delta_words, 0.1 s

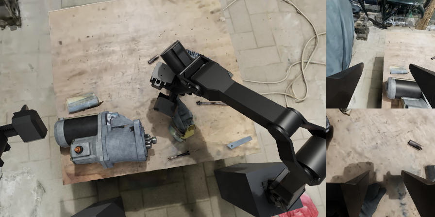R 14 711 238, -40 90 20, 39 -3 92, 60. L -340 506 106, -21 65 73, 97 2 26, 86. Camera 774, 1 97 23, 100 -1 0

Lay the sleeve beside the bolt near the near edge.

R left 19 down 10 away 62 tipaway 1 cw 15 tipleft 3 L right 0 tipaway 0
